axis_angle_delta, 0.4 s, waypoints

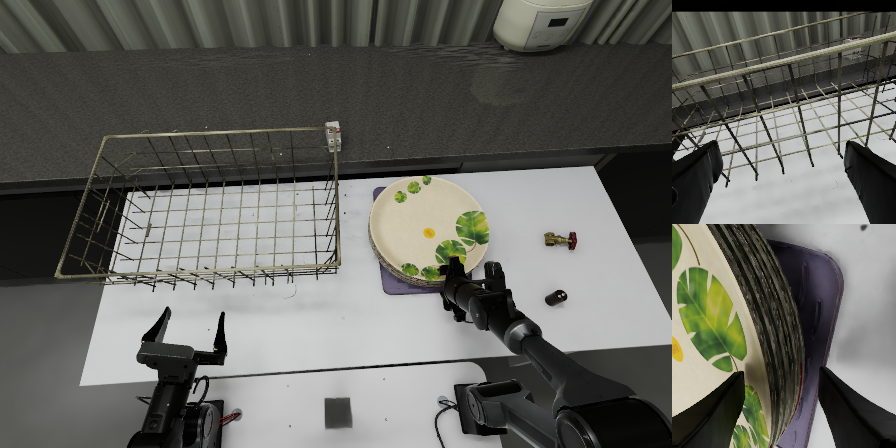R 261 -269 55, 53 4 -85, -84 -8 -53, 53. L 178 271 182, 98 -9 -18, -13 -97 -22, 96. Camera 4 5 865, 47 -3 -88, -6 -100 0

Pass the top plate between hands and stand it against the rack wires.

right position: -1.3 -0.2 -2.3; rotation: 0.02 -0.88 0.47 1.0; gripper: 5.2
left position: 0.3 -1.9 4.8; rotation: 0.74 -0.04 -0.67 8.6; gripper: 9.2
